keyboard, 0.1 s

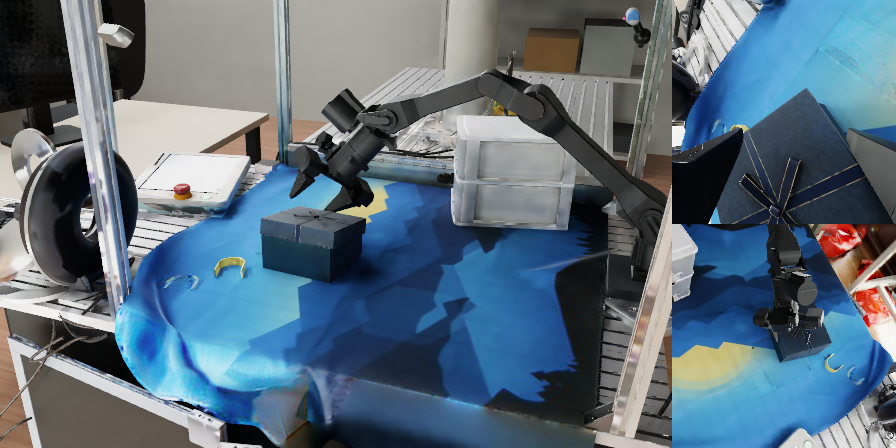R -50 505 1247, -66 75 6, 70 58 42, 86. Camera 600, 0 40 91, 100 0 0

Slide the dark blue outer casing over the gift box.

> a1 s1
